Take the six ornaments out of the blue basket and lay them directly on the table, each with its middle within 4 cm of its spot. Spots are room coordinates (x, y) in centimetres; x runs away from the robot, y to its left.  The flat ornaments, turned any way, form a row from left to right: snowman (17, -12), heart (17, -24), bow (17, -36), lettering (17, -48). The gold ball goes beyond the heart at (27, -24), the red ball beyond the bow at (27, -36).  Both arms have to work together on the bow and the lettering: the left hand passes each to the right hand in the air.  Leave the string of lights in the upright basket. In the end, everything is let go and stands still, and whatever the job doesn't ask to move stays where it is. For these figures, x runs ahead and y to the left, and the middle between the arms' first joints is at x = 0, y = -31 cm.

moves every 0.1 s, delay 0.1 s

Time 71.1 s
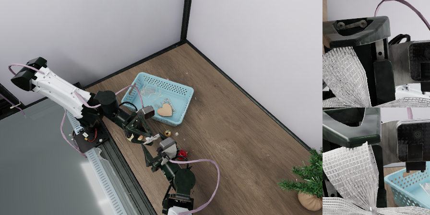C557 R490654318443495582581509557070 L492651314581501441501400499071

R500500500500500500495
R500500500500500500495
R500500500500500500505
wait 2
L500499500500500500523
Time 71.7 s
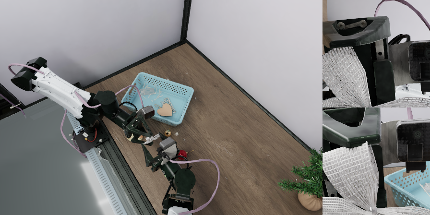C557 R490654318443495582581509557070 L492651314581501441501400499071

L500500500500500500523
L500500500500500500517
hold
hold
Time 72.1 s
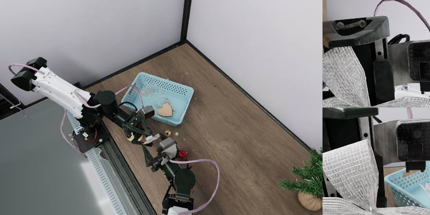C557 R490654318443495582581509557070 L492651314581501441501400500092

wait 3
L493499511
L485499522
R505505494496501499500 L486505532506500506500
R509510488492501497500 L492519537512499513500
R511520486484503494500 L502532531517501522500
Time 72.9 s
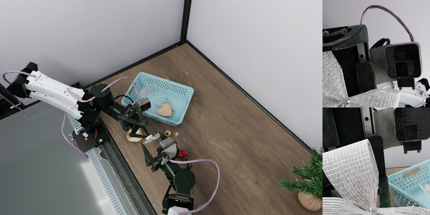C557 R490653318443495582582509557070 L489645322583496444495400500093

R512530487478504491500 L506538525520503527500
R509541490471504490500 L506538522521504528500
R510547493468505489500 L504540523522504528500
R511551492466506489500 L502540525522504528500
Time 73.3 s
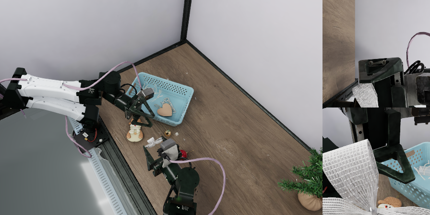C557 R493655315446510584584510553070 L493650332583521448515402483093

R511553490465507489500 L501538527522503527500
R511551488466507488500 L500535528522503526500
R510548486467506488500 L499534529522503525500
R509546485468505488500 L498533531522501525500
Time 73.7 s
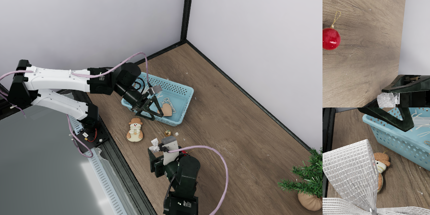C557 R496664314456538581590515542070 L497658340574550455537414465093

R509547485467505488500 L498531533523500525500
R509546484467505488500 L497530534523500525500
R509543483468505488500 L497529536523499526500
R510541482468505488500 L497529538523499526500
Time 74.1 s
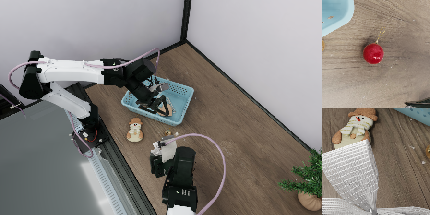C557 R499674312465563569593516532070 L501664349562571467552431449093

R510540482469505488500 L496529539523499526500
R511538482469505488500 L495527539523499526500
R511537481469505488500 L494526539523498526500
R511535480469506489500 L494524539523498526500
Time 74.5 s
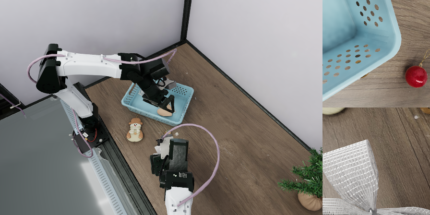C557 R501683310477583551596512524070 L505670359546587484565455439093

R511534480469506489500 L493524538523498527500
R510534478469507489500 L492522535521499526500
R510533478469507489500 L490519532520499525500
R509533478472507491500 L487514524515500520500
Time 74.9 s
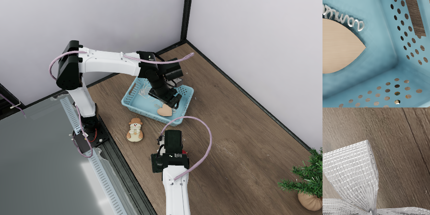C557 R504691309489595529598506517070 L508676369529596503573480435093

R508530479477506493500 L485509517511500516500
R507526480481505494500 L483506511508501513500
R505519482486503496500 L485504508506501511500
R502515487490502498500 L486504505504501510500
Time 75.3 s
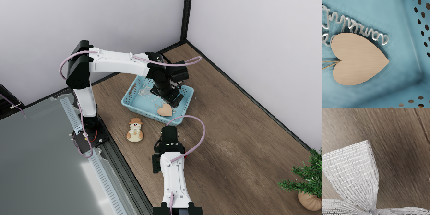C557 R506699306497599511599502511070 L508678374520597513575493434093

R501513488493502499500 L487504503503501509500
R500514489494501499500 L487503502502501508500
R500516489494501500500 L487503502502501508500
R500518489494500500500 L487503501501501508500
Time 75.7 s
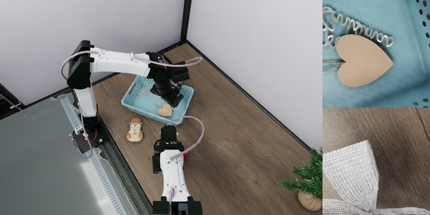C557 R506701306499600508600501510070 L508678375519597514575495434093

R500520488494500500500 L487503501501501508500
R500518487494500500500 L488503501501501508500
R500516485494500500500 L488503501501501508500
R500515483493501500500 L488503501501501507500
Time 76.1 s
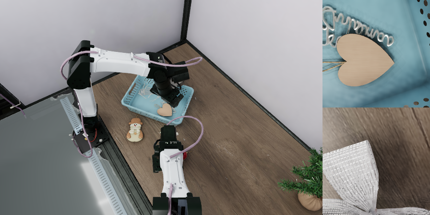C557 R506703307499600509600500510070 L508678375518597514575495434093

R500515482493500500500 L488503501501501507500
R500514482493500500500 L487504501501501508500
R500514482493500500500 L487504501501501508500
R499514482493500500500 L487504501501501508500
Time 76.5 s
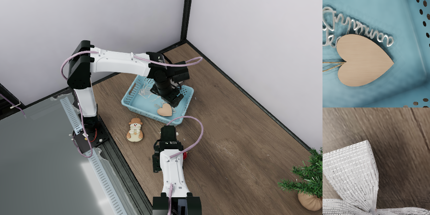C557 R506703307499600510600500510070 L508678375518597514575495434093

R500514482493500500500 L488504501501501507500
R500514482493500500500 L488504501501501507500
R500513482493500500500 L489503501501501507500
R500513482492500500500 L490503501501501506500
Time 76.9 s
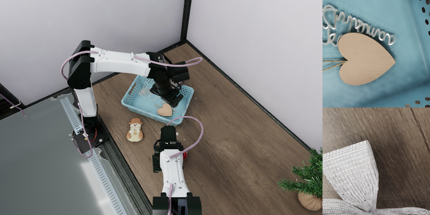C557 R506703307499600510600500510070 L508678375517597514575496434093

R499513482492500501500 L490503501501501506500
R499513482492500501500 L490502501501501506500
R499513482492500501500 L491502501501501506500
R499513482493500501500 L491502501501501506500
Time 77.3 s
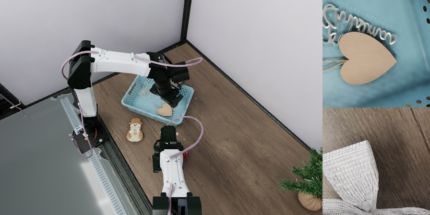C557 R506703307499600510600500510070 L507678375517598514575497434093

R499513482493500501500 L491502501501501505500
R499512483493500500500 L491503501501501505500
R499510486494500501500 L491503501501501505500
R499509487494500501500 L491503501501501505500
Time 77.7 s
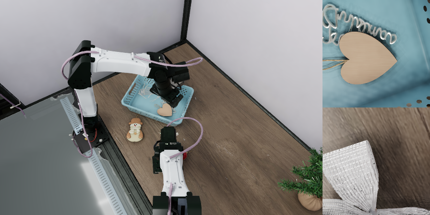C557 R506704306499600508600500510070 L507678375516598514575497434093

R499509487494500500500 L491503501501501505500
R499508487494500501500 L491503501501501505500
R499508487495500501500 L491503501501500505500
R499508487495500501500 L493502501501500504500
R499508487495500500500 L495502500
R499508487495500501500 L497501500
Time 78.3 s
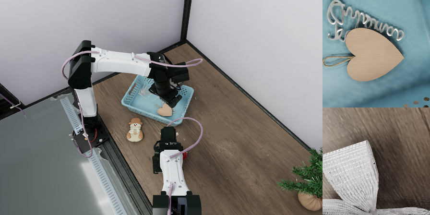C557 R506704306499600508600500510070 L506679375514598515575500434093

R499508487495500501500
R499508487495500501500
R499508487495500500525 L499510500498501502500
R499508487495500501525 L499520500497501503500
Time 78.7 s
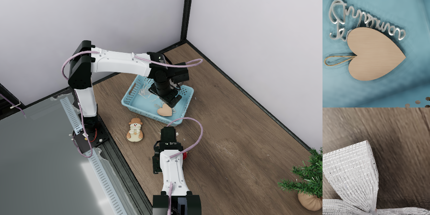C557 R506704306499600508600500510073 L505679375513598516575501434093

R500494487496500501518 L500534501495502505500
R500479488498499501500 L500546500494503505500
R501478489 L500540499494502504500
R503465487506495503500 L501539500494501502500
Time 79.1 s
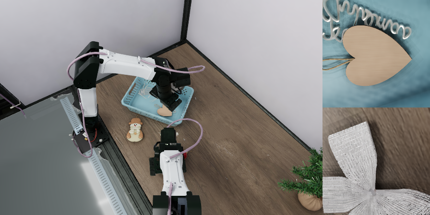C557 R506704304499600505600500510094 L505687375507599513572504431093

R506457486514491504500 L504536502494501500500
R504463487513491504500 L503529502495500499500
R505465480514488505500 L502530502496500500500
R504470478513486506500 L502527501497500499500
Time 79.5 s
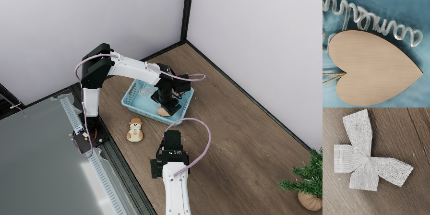C557 R508693302498598517599500514094 L505696375505599510571504430093

R502482480509487506500 L502520501497499498500
R502474481512486506500 L500521501497499499500
R499474483513485507500 L500519501497499499500
R498480481511486507500 L500518501497499499500
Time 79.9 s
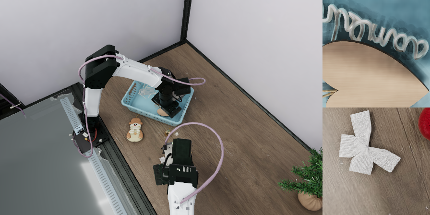C557 R510683298492594532597500524094 L506702375505599510571504429093

R497480482511487506500 L498514501497499499500
R494484485509487506500 L497510500497498499500
R494487486507488506500 L497506500497498499500
R495489487506489506500 L497506500497498499500
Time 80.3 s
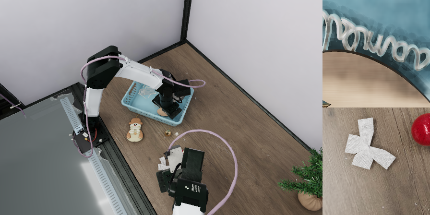C557 R512675294486589543595500531094 L507705375505599510570503429093

R494491489505490505500 L496505500497498500500
R493494491504491505500 L496505500497498500500
R492494492504492504500 L495505500497498500500
R493494492504493504500 L495505500497498500500
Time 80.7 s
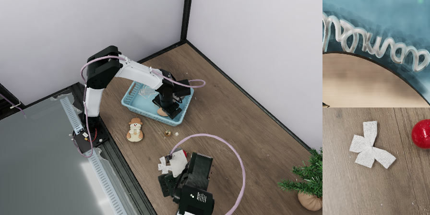C557 R513672292482586547593500537094 L507705375506599510570503429093

R494492492505493504500 L496505500497498500500
R495492492505494505500 L496505500497498500500
R494494493504494505500 L495505500497498500500
R493497495502495504500 L495505500497498500500
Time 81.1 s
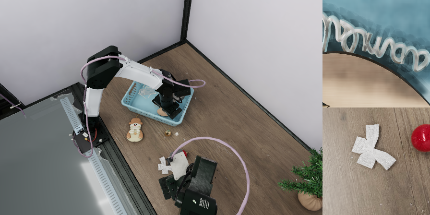C557 R513670291479584550592499539094 L507705375506599510570503429093

R492498496501495504500 L496505500497498500500
R493499497501496503500 L496505500497498500500
R493499497501496503500 L496505500497498500500
R494499498501497503500 L495505500497498500500
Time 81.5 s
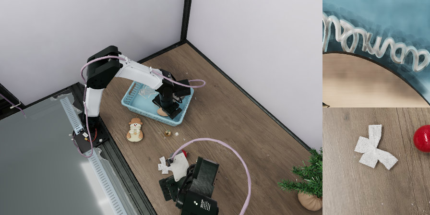C557 R513670291478584550591500541094 L507705375506599510570503429093

R494498498501497503500 L495506500497498500500
R494498498501497503500 L496505500
R494498498501497503500 L497504500
R494498498501497503500 L498503499
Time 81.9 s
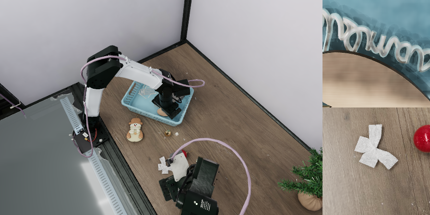C557 R513670291478584550591500541094 L506705375505599509571502430093

R494498498502497503500 L498503500
R495498499501498503500 L497503500
R497499499501498502500 L497503500
R498500499 L497503500
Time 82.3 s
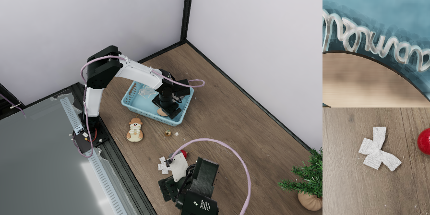C557 R512670290476583550590501543094 L506705375506599509571502430093

L497503500
L498503500
L498503500
L498502499
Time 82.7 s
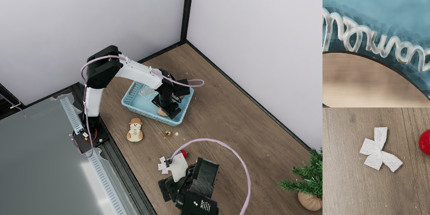C557 R512670290475583550590501543094 L506705375506600508571502430093

L498502499
L498502500
L498502500
L498502500
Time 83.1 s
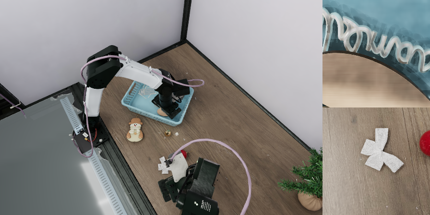C557 R511669290474583550590501544094 L506705375506600507571501430093

L498502500500500500495
L498502500500500500495
L498502500500500500490
L497501500500500501490
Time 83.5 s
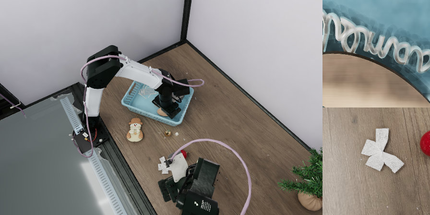C557 R511669290474583550590502544094 L507706375506600507571500430088

L497501500500500501490
L497501500500500501490
L497501500500500501490
L497501500500500501490
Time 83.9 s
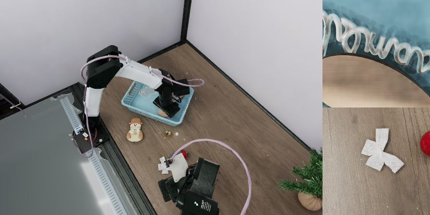C557 R511669290474583550590502544094 L507706375507600507571500430077

L497501500500500501495
L497501500500500501495
L497501500500500501495
L497501500500500501505
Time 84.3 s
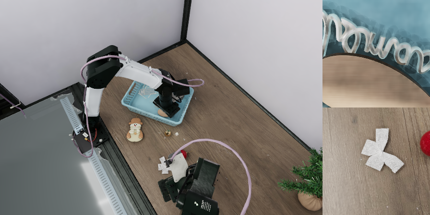C557 R511669290474583550590502544094 L507706375507600507571500430076

L497501500
L497501500
L497501500
L497501500
L497501500
L497501500
L501489500
L506476501500501501500
L505454500500507501500
L507433499500513500500
L504422493500519499500
L496417487500523499500
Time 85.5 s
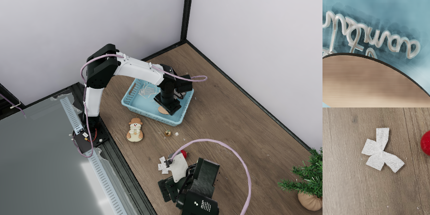C557 R511670290474583550590502544094 L508697375504600506567502426076

L487431473499524500500
L482449462499524501500
L480465458499522502500
L482478454499521501500
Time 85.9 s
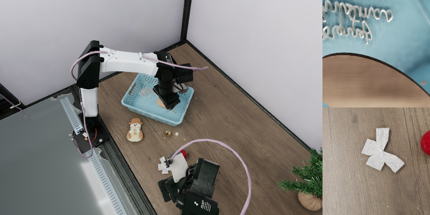C557 R511670290474583550590502544094 L505680371505600506551503414076

L482486455499518500500
L481492453499517499500
L487492466499512499500
L490493466499511498500
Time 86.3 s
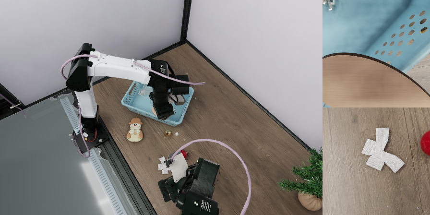C557 R511670290474583550590502544094 L500678359503600505536503407076

L490495465499511497500
L486499458499513497500
L492496466498510496500
L495497466498510495500
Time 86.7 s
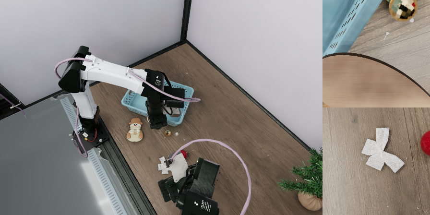C557 R511670290474583550590502544094 L494680348500600504524504403076

L496500465498510495500
L492505459498512496500
L495501465498509495500
L498507470497509495500
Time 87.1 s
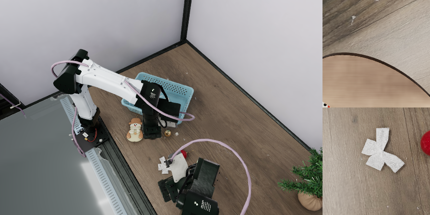C557 R511670290474583550590502544094 L490684337499600504508504400076

L500514474497510495500
L498522472497513495500
L501526475497514495500
L506527481496513495500
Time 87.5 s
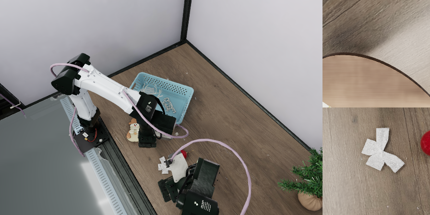C557 R511670290474583550590502544094 L486690331499600504498504400076

L511524488496510495500
L513522491497509496500
L512518491497508496500
L511514492497506496500
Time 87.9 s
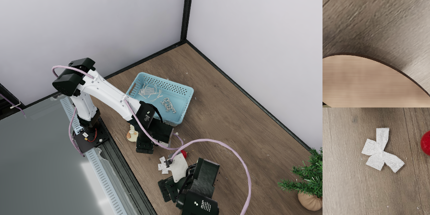C557 R511670290474583550590502544094 L486699329500600503489503401076

L510511492497505496500
L509509493498503497500
L508509493498503497500
L507509493498502498500
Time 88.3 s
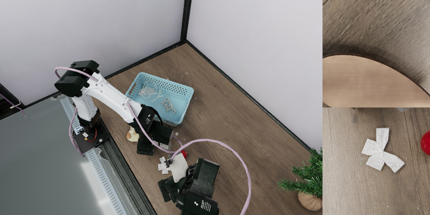C557 R511670290474583550590502544094 L486703329502600502485502401076

L506508494498502498500
L507506493498502498500
L507504493498502498500
L506501493
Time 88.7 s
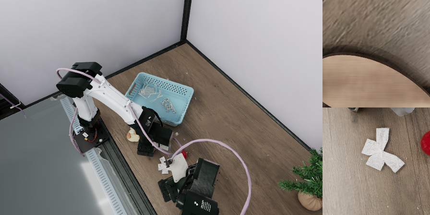C557 R511670290474583550590502544094 L487706329502600502485502401076

L505500493
L504499494
L504499494
L504499494
